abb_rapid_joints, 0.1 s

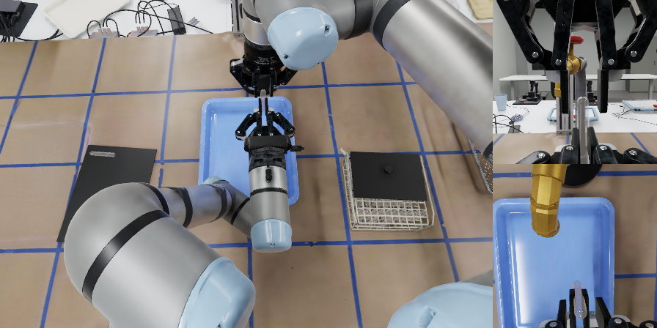R joints 108 -65 73 -100 -91 17, 603 -45 241, 0 0 -100, 1 -100 0, 30. L joints -128 -142 -101 63 128 0, 594 -44 202, 100 1 0, 1 -100 1, 11. Camera 176 -17 806, 41 2 -91, -2 -100 -3
T_ROB_R: MoveAbsJ [107.7,-64.8,73.3,-99.5,-90.6,17.2], vmax, fine, tool0;
T_ROB_R: g_MoveTo 29.9;
T_ROB_L: MoveAbsJ [-127.9,-141.9,-100.9,63.2,128.1,0.0], vmax, fine, tool0;
T_ROB_L: g_MoveTo 10.5;

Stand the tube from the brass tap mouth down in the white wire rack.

T_ROB_R: g_MoveTo 26.6;
T_ROB_L: g_MoveTo 0.1;
